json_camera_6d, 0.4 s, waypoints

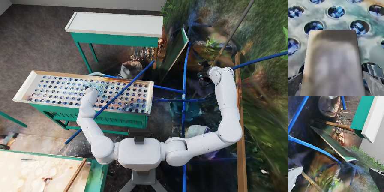R 398 -186 1088, -16 -31 94, -29 -89 -35, 82. L -531 -23 1501, -39 -1 92, 79 -52 33, 76. Camera 1279, -2 -52 -86
{"right": {"position": [0.398, -0.186, 1.088], "rotation": [-0.944, 0.326, -0.051, -0.289, -0.893, -0.346], "gripper": 0.082}, "left": {"position": [-0.531, -0.023, 1.501], "rotation": [-0.472, -0.855, -0.214, 0.789, -0.518, 0.329], "gripper": 0.076}}

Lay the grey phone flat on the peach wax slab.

{"right": {"position": [0.398, -0.186, 1.088], "rotation": [-0.944, 0.325, -0.051, -0.289, -0.893, -0.346], "gripper": 0.083}, "left": {"position": [-0.530, -0.026, 1.495], "rotation": [-0.472, -0.855, -0.214, 0.789, -0.519, 0.330], "gripper": 0.050}}
